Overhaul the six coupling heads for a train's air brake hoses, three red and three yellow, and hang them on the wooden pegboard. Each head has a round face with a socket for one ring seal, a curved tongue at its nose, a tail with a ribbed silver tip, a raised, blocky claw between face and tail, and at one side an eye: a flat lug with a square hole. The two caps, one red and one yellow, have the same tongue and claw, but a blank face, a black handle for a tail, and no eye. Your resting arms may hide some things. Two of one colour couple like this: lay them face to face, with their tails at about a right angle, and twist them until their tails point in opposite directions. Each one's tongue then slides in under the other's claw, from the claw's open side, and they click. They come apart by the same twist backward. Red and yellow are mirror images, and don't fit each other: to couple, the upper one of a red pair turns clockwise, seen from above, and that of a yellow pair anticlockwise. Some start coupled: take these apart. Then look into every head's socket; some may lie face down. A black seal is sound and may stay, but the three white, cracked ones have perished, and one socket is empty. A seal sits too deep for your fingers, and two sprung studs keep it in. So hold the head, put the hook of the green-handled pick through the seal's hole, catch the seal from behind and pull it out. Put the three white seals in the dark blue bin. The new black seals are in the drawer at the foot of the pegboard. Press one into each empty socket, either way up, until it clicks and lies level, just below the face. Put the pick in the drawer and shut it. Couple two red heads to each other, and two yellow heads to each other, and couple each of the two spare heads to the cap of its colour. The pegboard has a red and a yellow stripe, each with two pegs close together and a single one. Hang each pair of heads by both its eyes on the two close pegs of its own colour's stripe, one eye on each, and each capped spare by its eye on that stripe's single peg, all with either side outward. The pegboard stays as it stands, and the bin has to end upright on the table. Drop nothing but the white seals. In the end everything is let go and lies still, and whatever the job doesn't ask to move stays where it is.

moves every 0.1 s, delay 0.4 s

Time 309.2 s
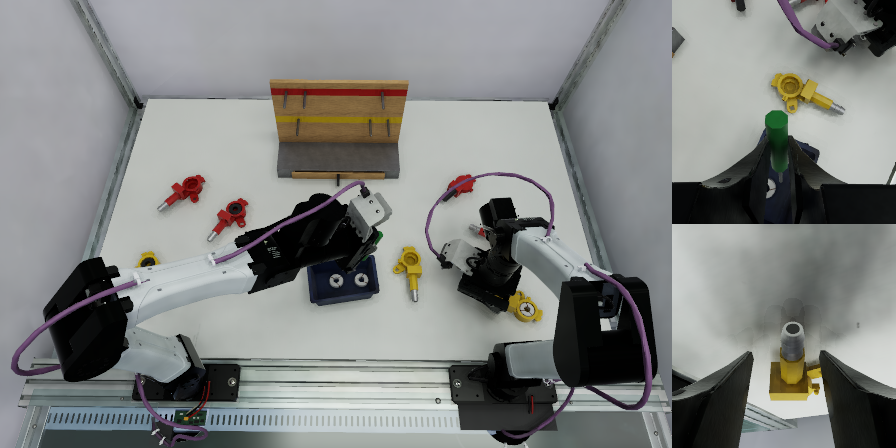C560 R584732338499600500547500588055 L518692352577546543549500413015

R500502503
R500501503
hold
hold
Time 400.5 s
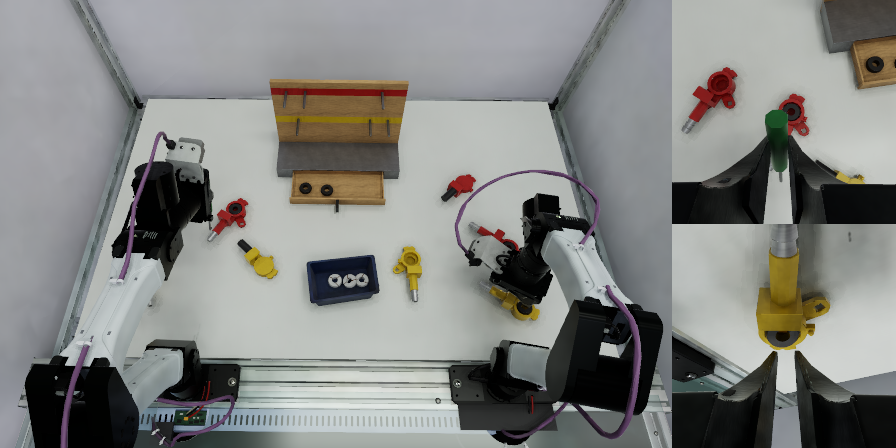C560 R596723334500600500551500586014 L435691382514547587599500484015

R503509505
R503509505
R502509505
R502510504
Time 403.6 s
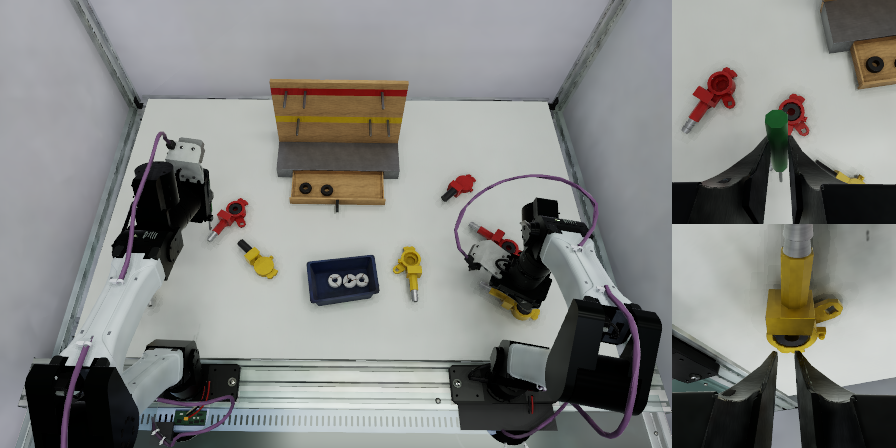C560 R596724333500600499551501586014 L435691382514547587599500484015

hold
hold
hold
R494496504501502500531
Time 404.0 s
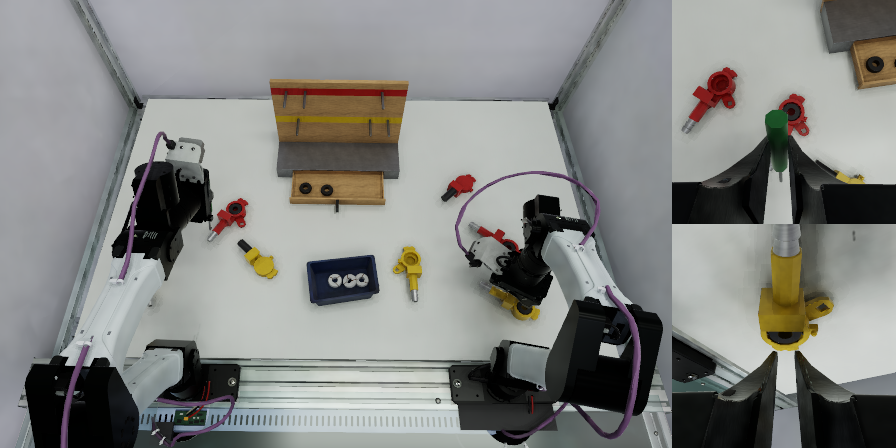C560 R596723333500600500551501586014 L435691382514547587599500484015

R487491509503503501531
R477484517505506502522
R470479522506509504500
R467478523506512504500
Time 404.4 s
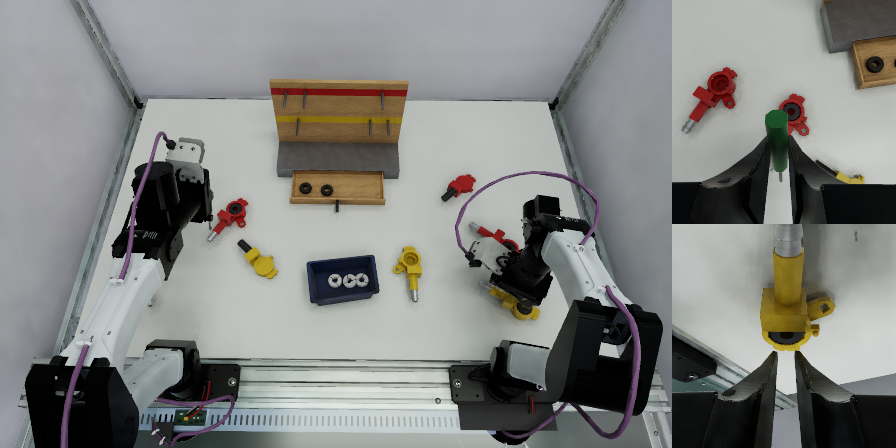C560 R596723333500600499551501586023 L435691382514547587599500484015

R465479521506514505500
R465481520505516505500
R465482520504516505500
R474488515502514504500
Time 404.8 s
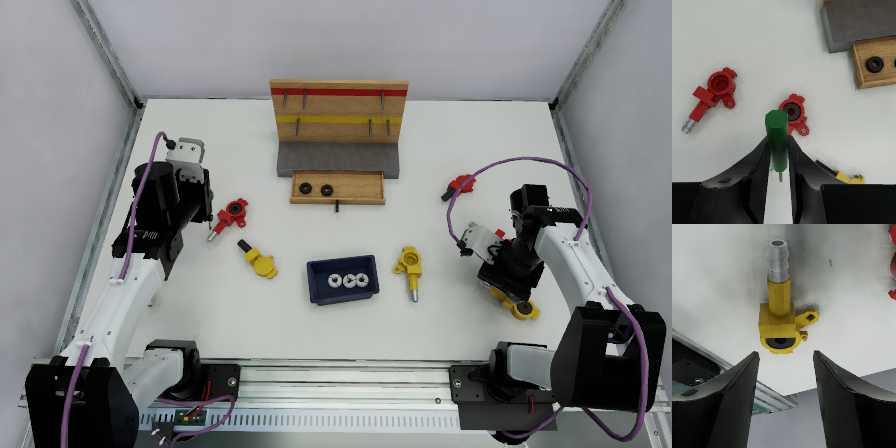C560 R588717340498600507553495585045 L435691382514547587599500484015

R474489516503514504500
R472490517503514504500
R466486523505514504500
R474489520504511503500
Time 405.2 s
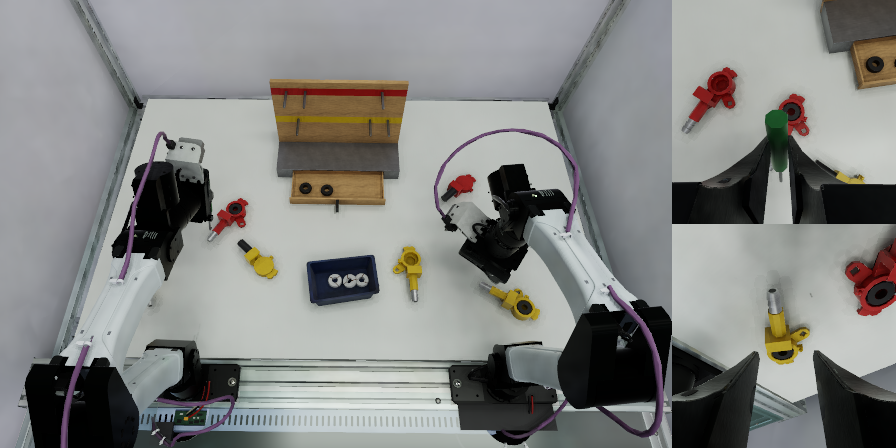C560 R578710347494599515562492578045 L435691382514547587599500484015

R474490522505513503500
R474491524506514503500
R466489530508514503500
R474492526507512502500
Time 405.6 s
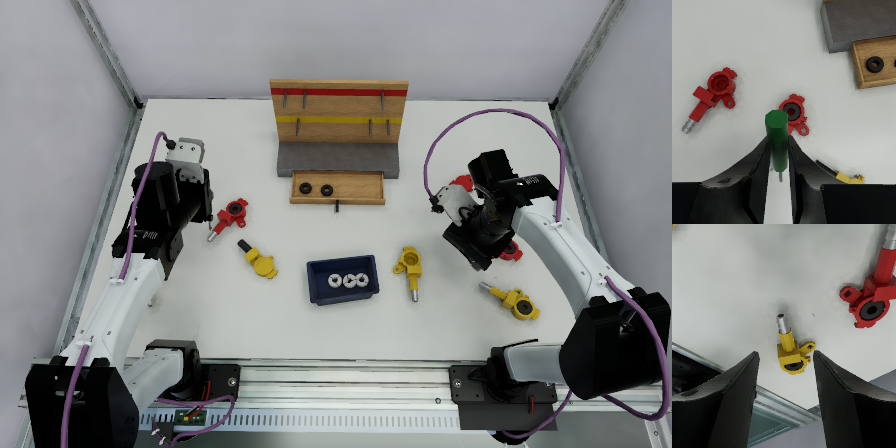C560 R570706351491598518568492573045 L435691382514547587599500484015

R474493529509513502500
R473494532509514503500
R466492537511515503500
R472494533510512503500
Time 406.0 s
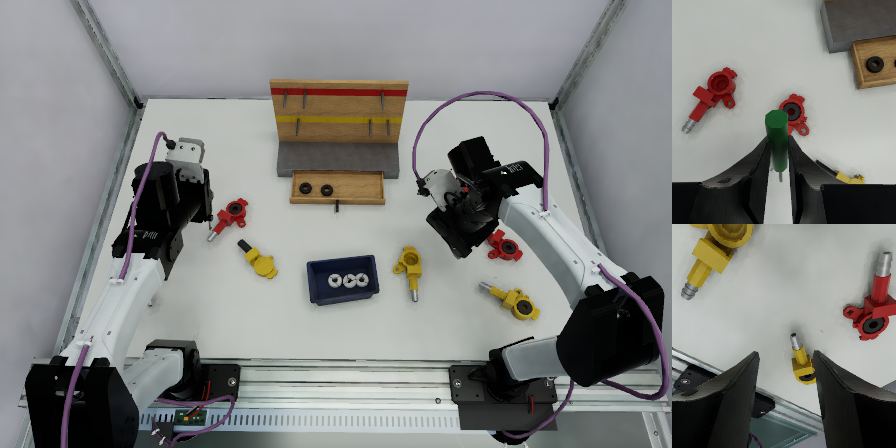C560 R559702357489597523575493566045 L435691382514547587599500484015

R472496533511514502500
R470497534511515503500
R463497540512515503500
R470498535511513503500
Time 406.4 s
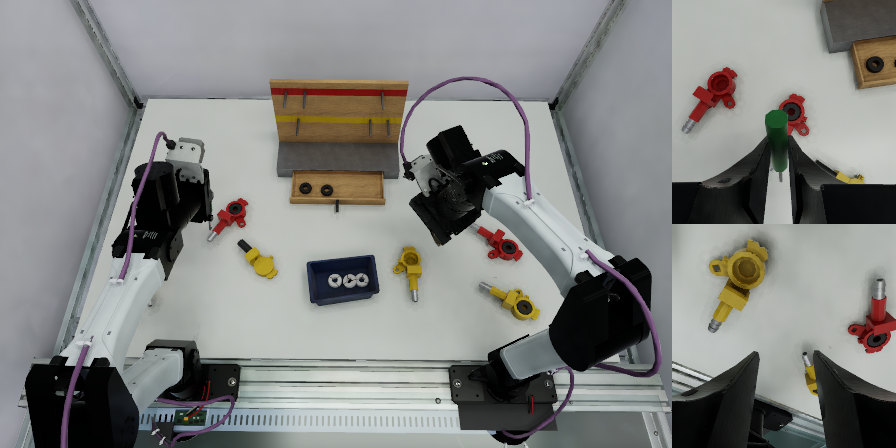C560 R550700363488595529581493558045 L435691382514547587599500484015

R471500536512514503500
R470501536512515503500
R463501541514515504500
R469501536512512503500
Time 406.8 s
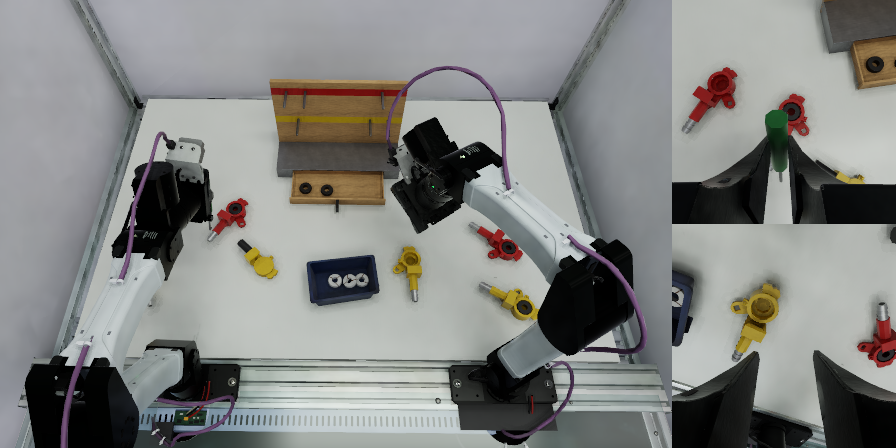C560 R541699369488593535586492550045 L435691382514547587599500484015

R470503536513513504500
R469503538513515504500
R463505542515516505500
R469505536513513504500
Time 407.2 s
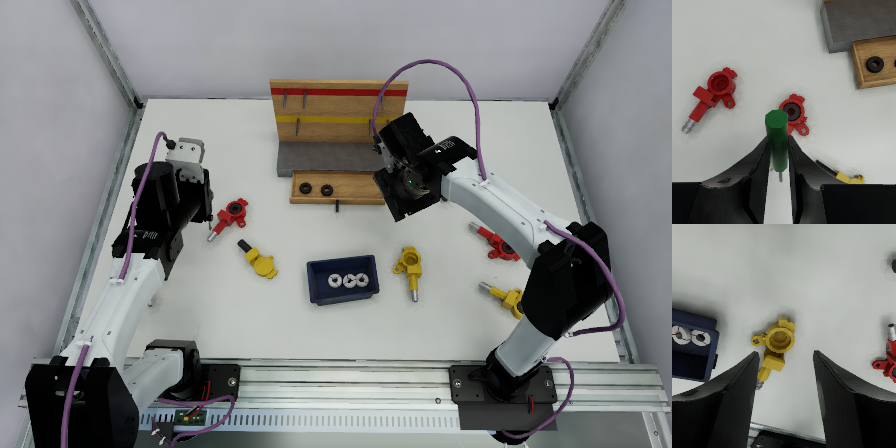C560 R533700375489591540591492542045 L435691382514547587599500484015

R470507535513513504500
R469506537513514504500
R463507542515515505500
R469507535513513504500
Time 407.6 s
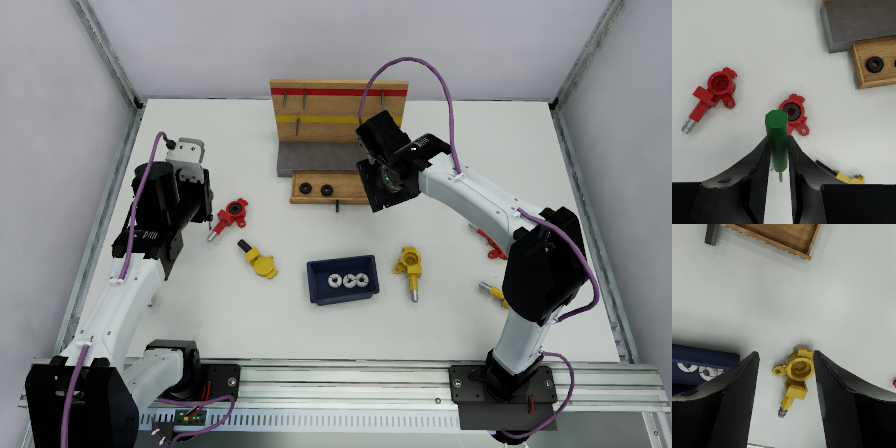C560 R524702382491588547594493532045 L435691382514547587599500484015

R471509533513513504500
R470508535514514504500
R464509541515515505500
R470508534513513504500
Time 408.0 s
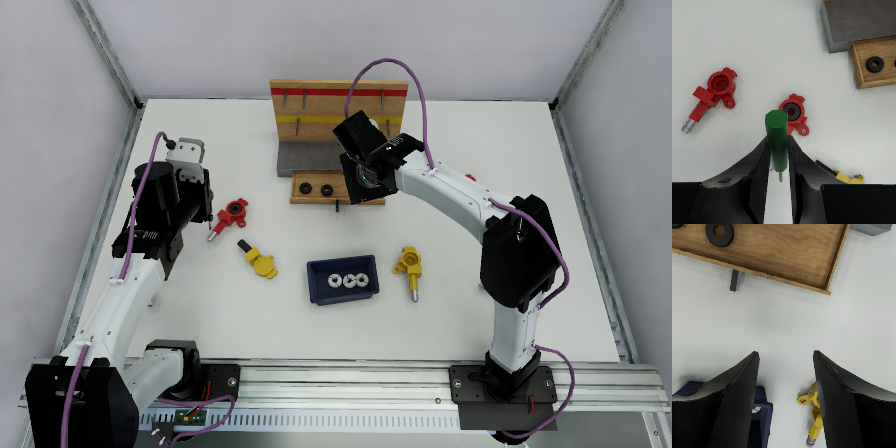C560 R514707389493584553597494522045 L435691382514547587599500484015

R473511531513513504500
R477510530512513503500
R476508532513512504500
R476509530512511503500
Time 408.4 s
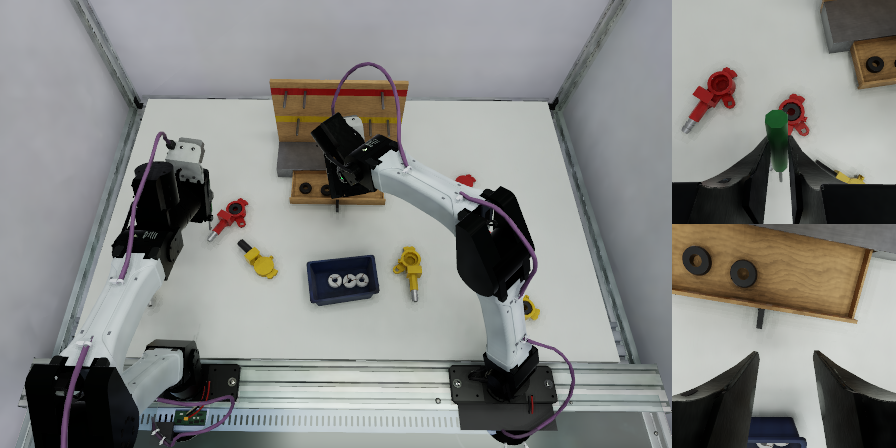C560 R505710396496581559599496513045 L435691382514547587599500484015

R484511524511509502500
R489509522510508502500
R493508520509507502500
R494507519508506501500
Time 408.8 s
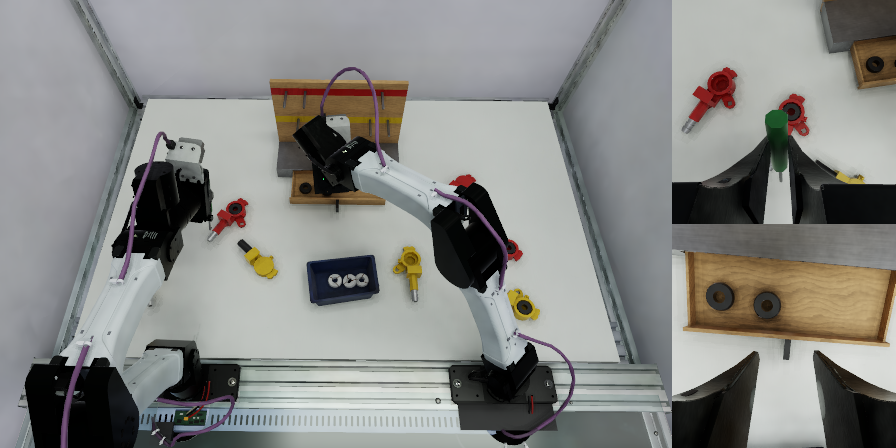C560 R498715402498578563600498505045 L435691382514547587599500484015

R494507519508506501500
R495505517508505501500
R497505516508505501500
R497505516507504501500
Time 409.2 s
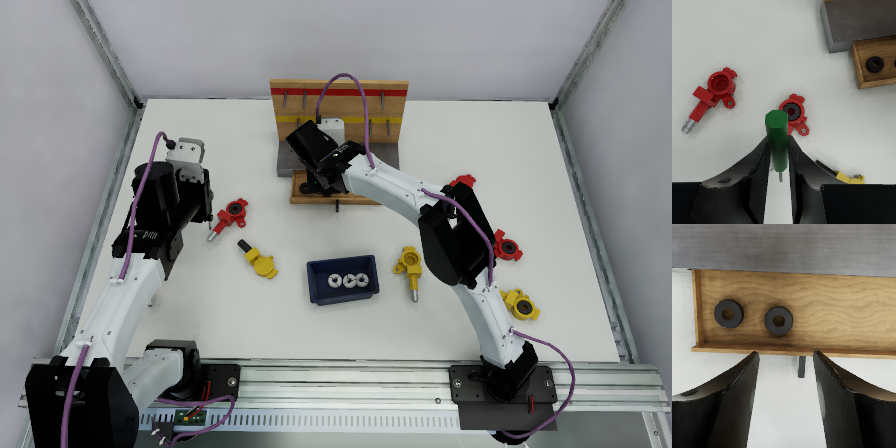C560 R496718404500576565600499502045 L435691382514547587599500484015

R498507515507504500500
R499507514506504500500
R500506513506504500500
R500503512506504500500
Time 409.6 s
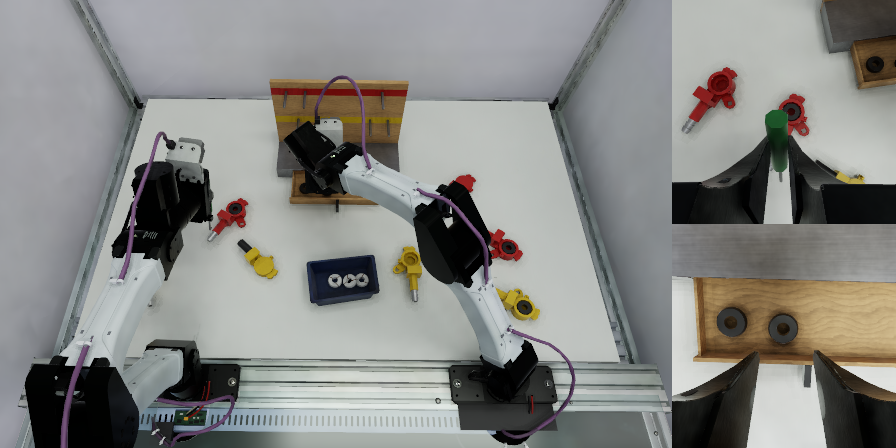C560 R495719405499575566600500501045 L435691382514547587599500484015

R499502512506504500500
R500503511506504499500
R500502511506504500500
R500502510505503500500
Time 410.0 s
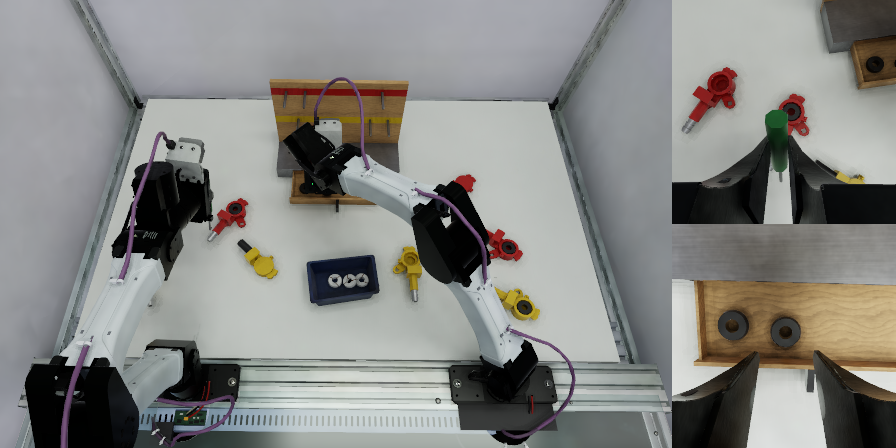C560 R494720406499575566600500501045 L435691382514547587599500484015

R500500508504503500500
R500500505503502500500
hold
hold
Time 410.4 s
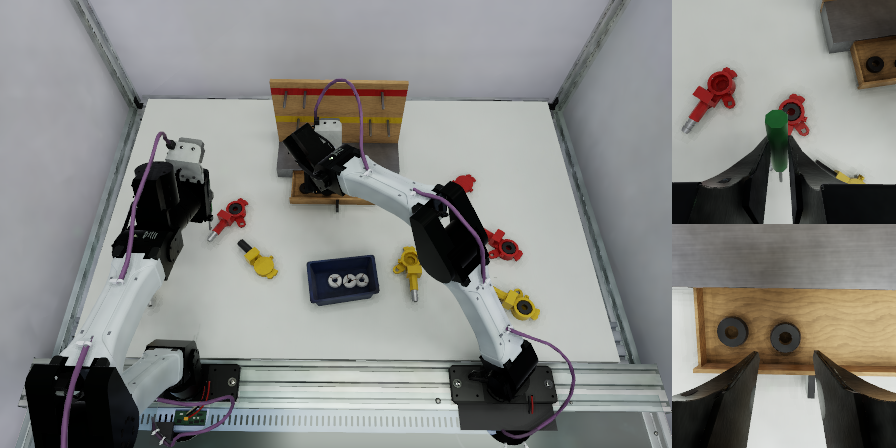C560 R494721408501573568600499499045 L435691382514547587599500484015

hold
hold
R501501498
R501501498
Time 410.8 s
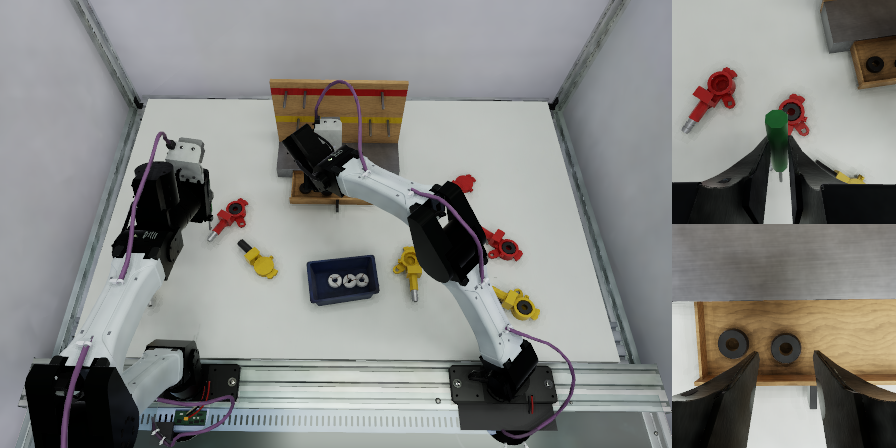C560 R494721409502571570600500497045 L435691382514547587599500484015

R501500498
R501500498
R500500498
R500500498
R500503499
R501505500
R500509501
R500513502
R499514502
R500518501
R500520499
R501519499
R501518499
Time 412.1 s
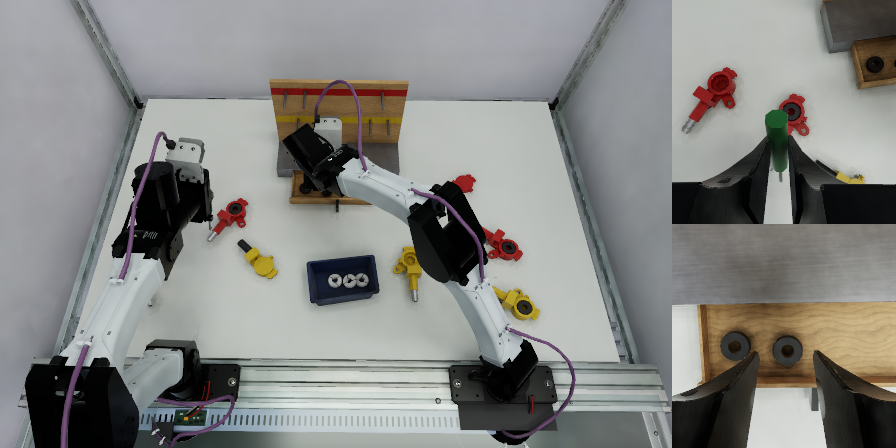C560 R494721410502570571600501497045 L435691382514547587599500484015

R500517499
R500515499
R501514499
R501513498
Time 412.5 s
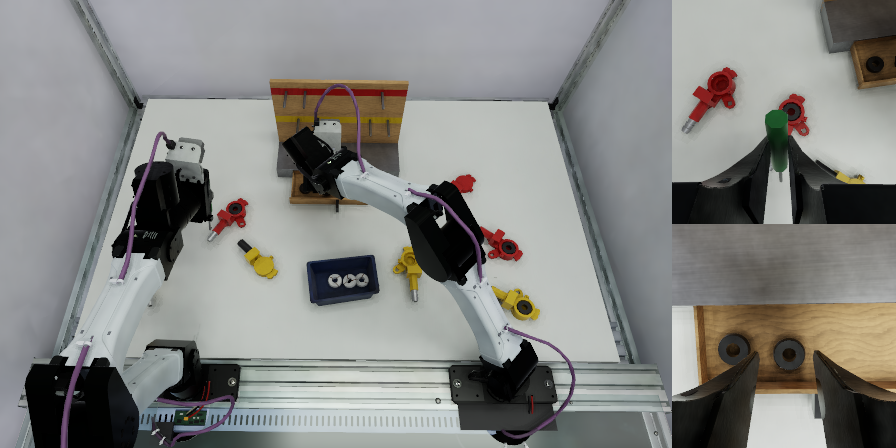C560 R494724410502571571600500497045 L435691382514547587599500484015

R501512498
R501511498
R501511498
R501510498
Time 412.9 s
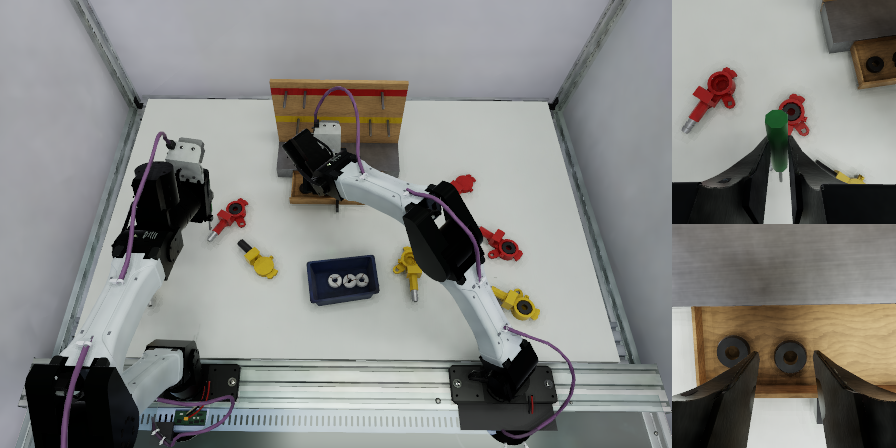C560 R494725410502570571600501497045 L435691382514547587599500484015

R501508498
R500503499
hold
R499498500
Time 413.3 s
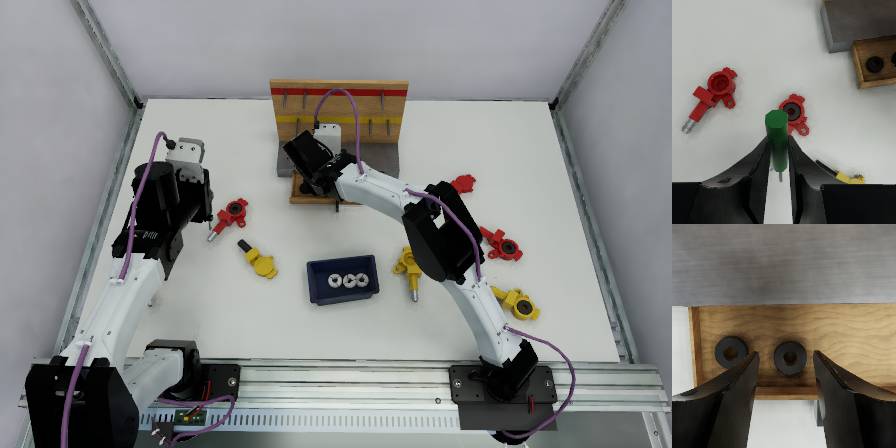C560 R494727410502571571600500497045 L435691382514547587599500484015

hold
hold
hold
hold
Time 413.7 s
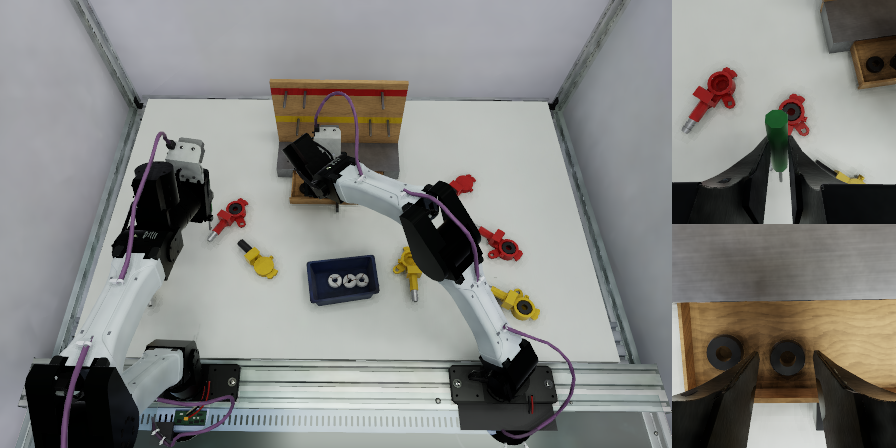C560 R494728410502571570600500497045 L435691382514547587599500484015

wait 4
R500499501500500500460
R500499501500500500460
R500498501500500500469
R500498500500500500472
R500498501500500500472
R500498501500500500472
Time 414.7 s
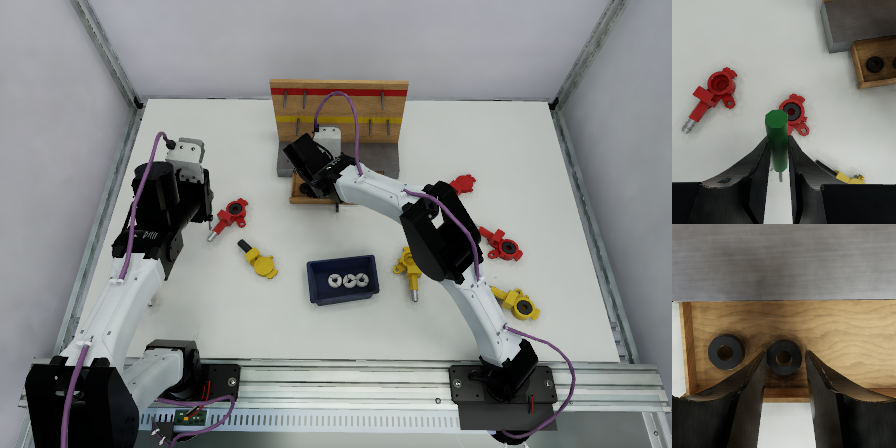C560 R494728410502572570600500498030 L435691382514547587599500484015

R501493499
R501488498
R503476493
R505464489
R515458480
R522453473
R524458472
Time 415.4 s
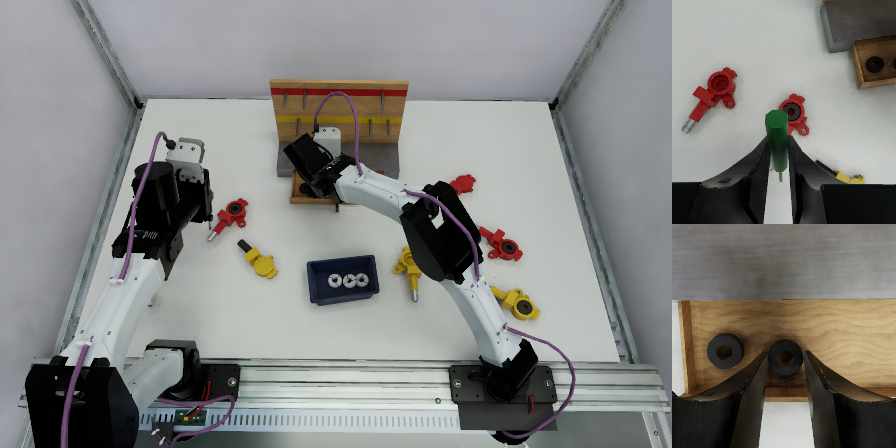C560 R494728409502572569600499498030 L435691382514547587599500484015

R525465471502500502490
R526475472
R530482468
R520484478502499502490
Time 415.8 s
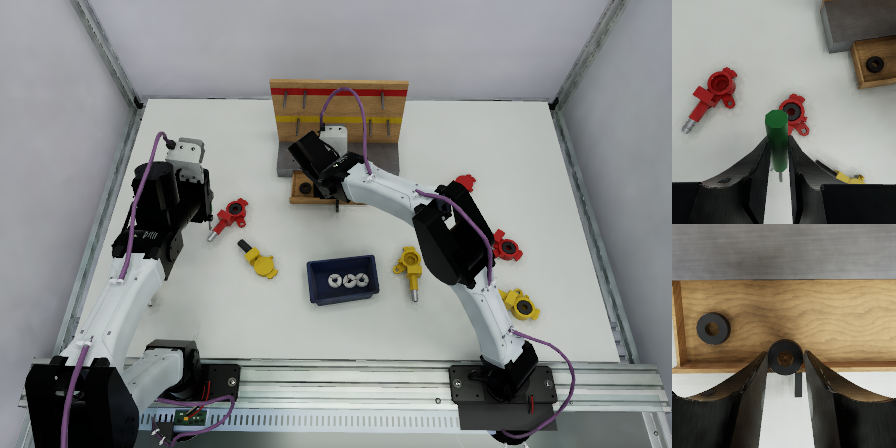C560 R500720403503573569600498498030 L435691382514547587599500484015

R519481480504499503490
R520481480504499504490
R528484473503500503490
R520484481503500503490
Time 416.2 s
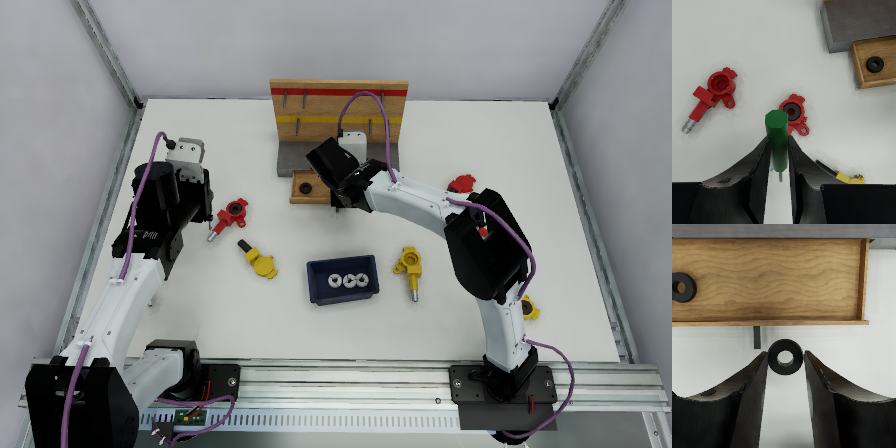C560 R509716394504574567600496498030 L435691382514547587599500484015

R520485482504500504490
R522490480504500503490
R530496472
R522493480
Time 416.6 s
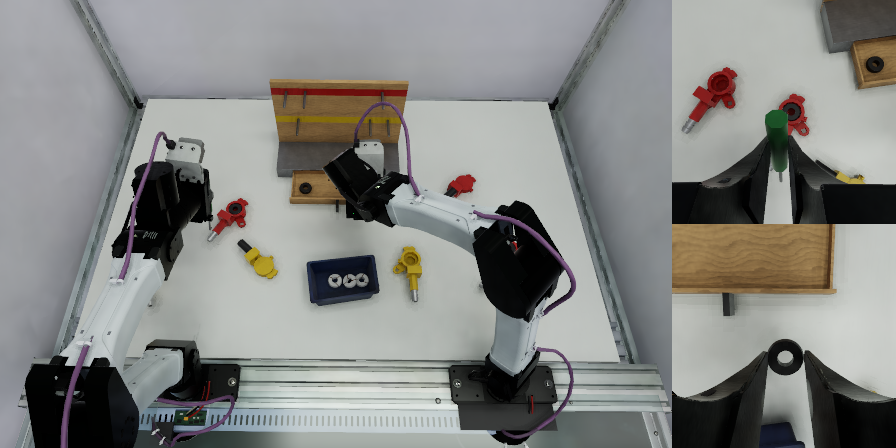C560 R517714386503574568600497499030 L435691382514547587599500484015

R521492482503500503490
R523495481503500503490
R530501474
R523499480
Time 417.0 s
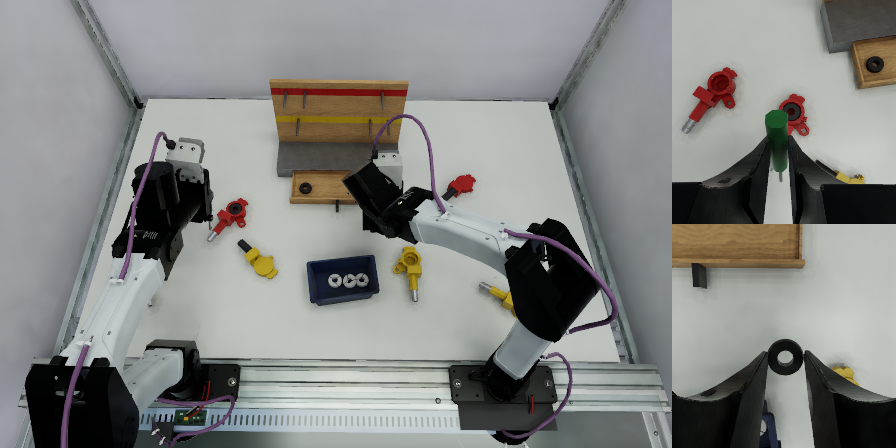C560 R526712377503573568600497499030 L435691382514547587599500484015

R517499484
R514502486
R516507484
R515504486
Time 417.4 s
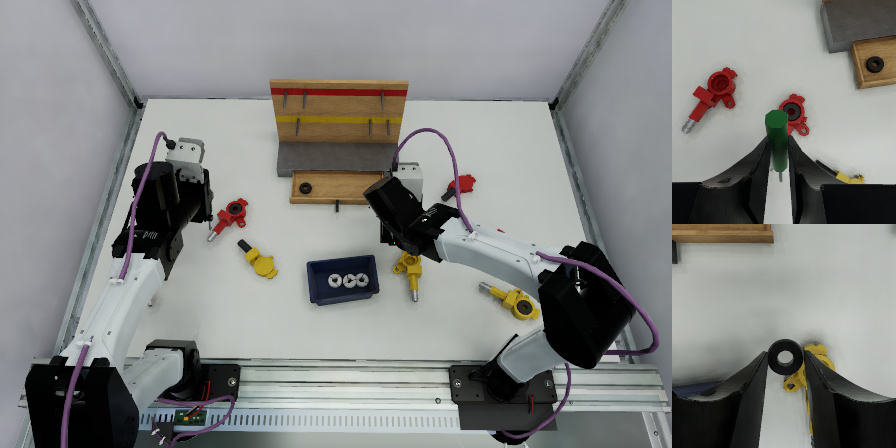C560 R534712370502572569600498499030 L435691382514547587599500484015

R510501492
R506503495
R504506497
R503509498
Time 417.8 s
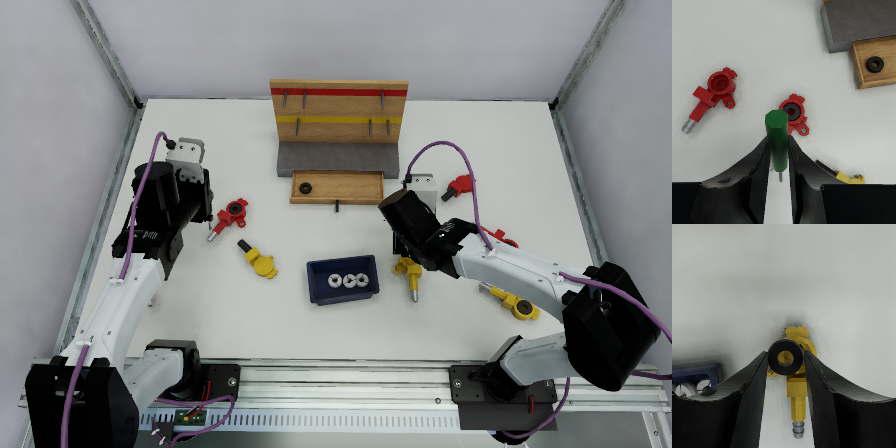C560 R539713365502572569600498499030 L435691382514547587599500484015

R502508499
R501504500
R500504501
R499505501
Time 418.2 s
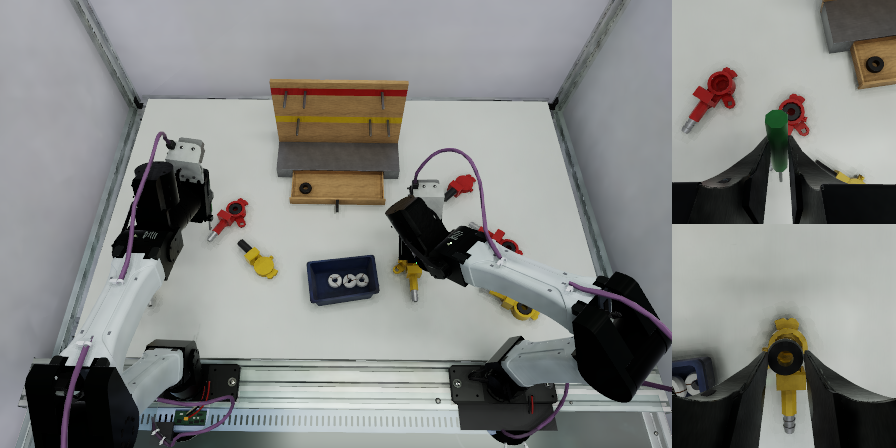C560 R541715363502572569600498499030 L435691382514547587599500484015

R499504501
R499502501
hold
hold
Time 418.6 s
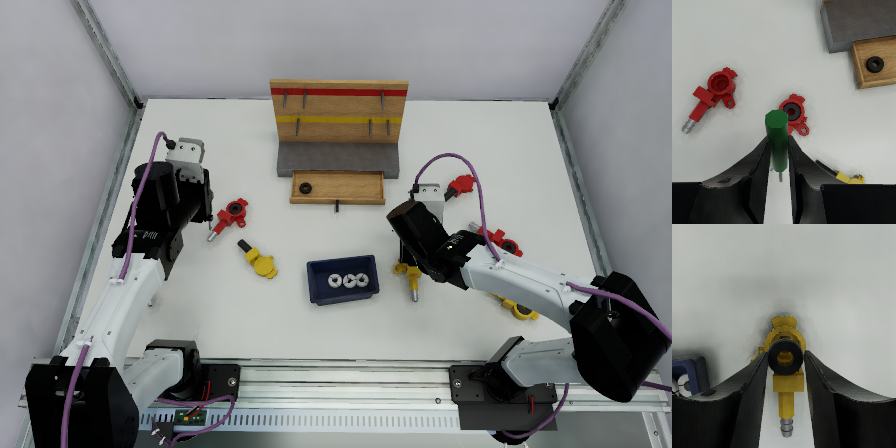C560 R541717363502572569600499499030 L435691382514547587599500484015

hold
hold
hold
hold
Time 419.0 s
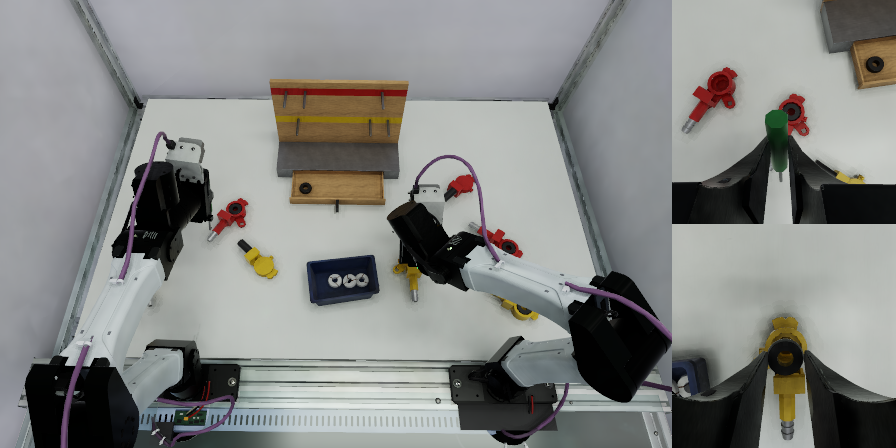C560 R541717363501572570600499499030 L435691382514547587599500484015

hold
hold
hold
R501503500
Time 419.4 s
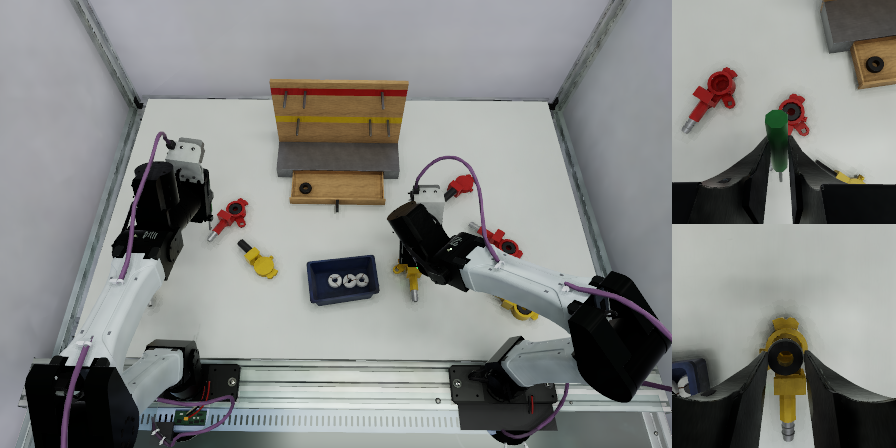C560 R541718363501571570600500499030 L435691382514547587599500484015

R501505500
R501509500
R500511501
R500511502
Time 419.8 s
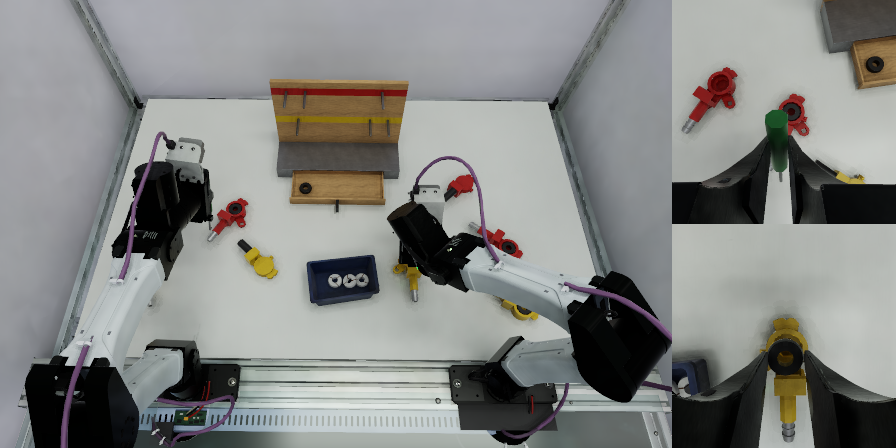C560 R541718363501571570600500499030 L435691382514547587599500484015

R500511502
R499511502
R500510502
R500509501
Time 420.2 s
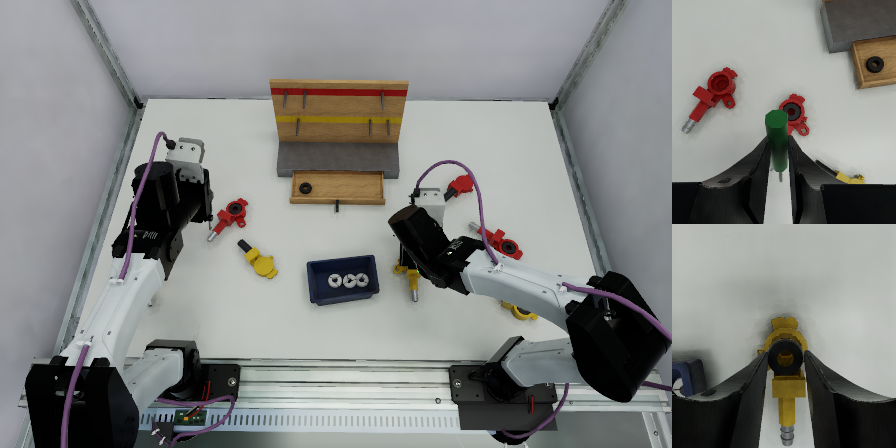C560 R541720363501571571600500499030 L435691382514547587599500484015

R500509501
R500508501
R500507501
R500506500
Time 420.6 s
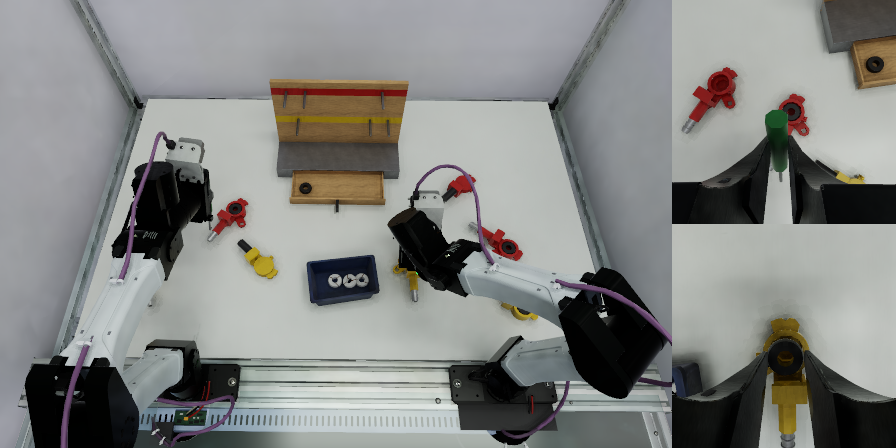C560 R541722363500571571600501499030 L435691382514547587599500484015

R500505500
R501505500
R501504499
R501502499
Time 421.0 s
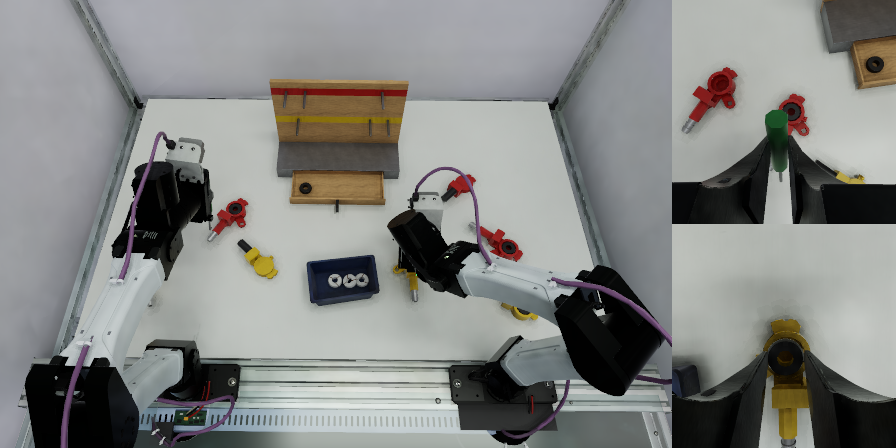C560 R541723363500570571600501499030 L435691382514547587599500484015

hold
hold
R501499500
R501497499
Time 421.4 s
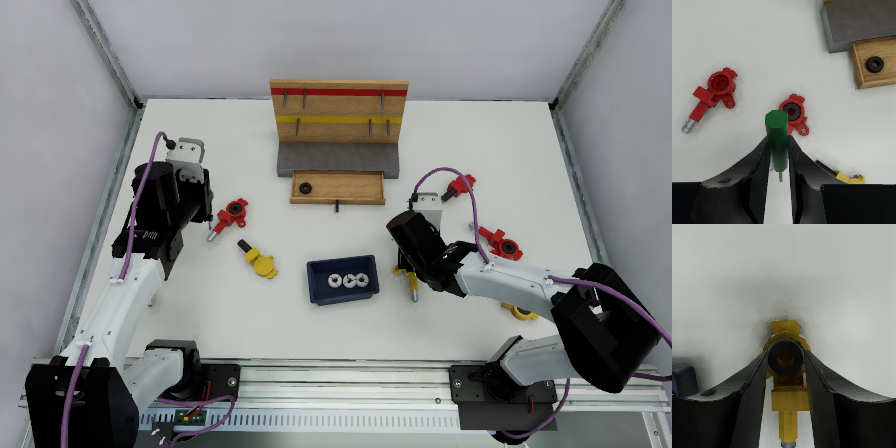C560 R541724363501571571600500499030 L435691382514547587599500484015

R501497499
R500496499
R500498499
R500500499
hold
R500501499
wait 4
R500502499
R500503499
R500504500
R499505500
R498506501
R499508500
R498507501
R499507500
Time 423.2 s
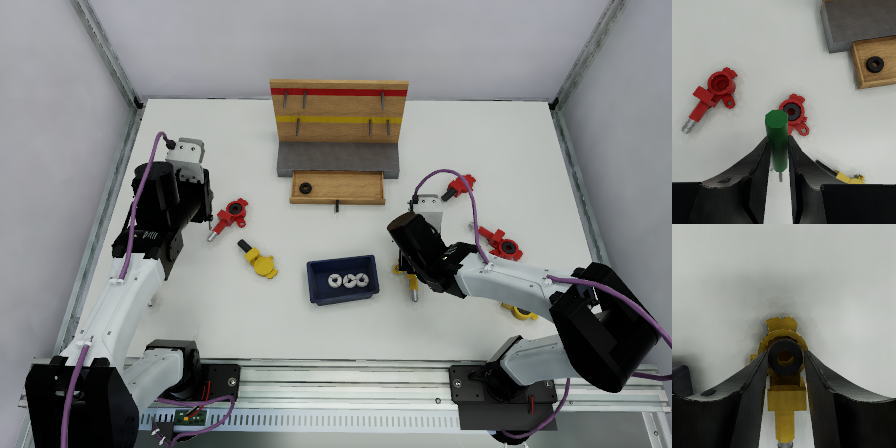C560 R542725363501571570600500499030 L435691382514547587599500484015

R500507499
R501507497
R501508496498499499514
R502507496498499499512
